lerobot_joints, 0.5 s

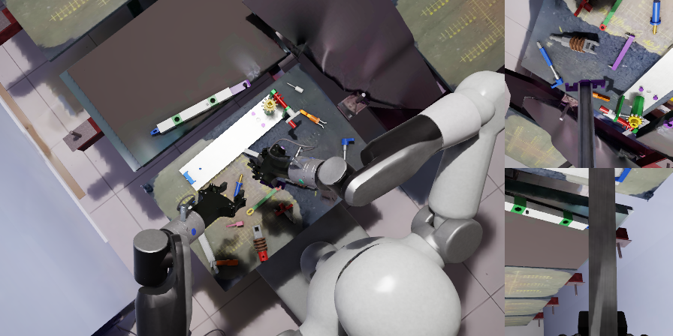R joints 128 39 -92 -114 -6 -28 67, 395 -2 333, 55 35 -76, -40 91 13, 20. L joints -151 46 129 -93 72 -60 49, 375 89 383, 4 -66 -75, 84 42 -34, 38. Camera 329 67 1302, 6 -5 -100, -63 -77 0
{"right_j1.pos": 127.8, "right_j2.pos": 39.5, "right_j3.pos": -91.6, "right_j4.pos": -114.5, "right_j5.pos": -6.2, "right_j6.pos": -27.7, "right_j7.pos": 66.5, "right_grip.pos": 29, "left_j1.pos": -151.4, "left_j2.pos": 45.9, "left_j3.pos": 128.9, "left_j4.pos": -92.6, "left_j5.pos": 72.1, "left_j6.pos": -59.6, "left_j7.pos": 48.8, "left_grip.pos": 54}

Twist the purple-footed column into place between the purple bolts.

{"right_j1.pos": 127.8, "right_j2.pos": 39.5, "right_j3.pos": -91.6, "right_j4.pos": -114.5, "right_j5.pos": -6.2, "right_j6.pos": -27.7, "right_j7.pos": 66.5, "right_grip.pos": 0, "left_j1.pos": -147.0, "left_j2.pos": 44.9, "left_j3.pos": 130.1, "left_j4.pos": -102.9, "left_j5.pos": 59.8, "left_j6.pos": -50.6, "left_j7.pos": 31.3, "left_grip.pos": 54}
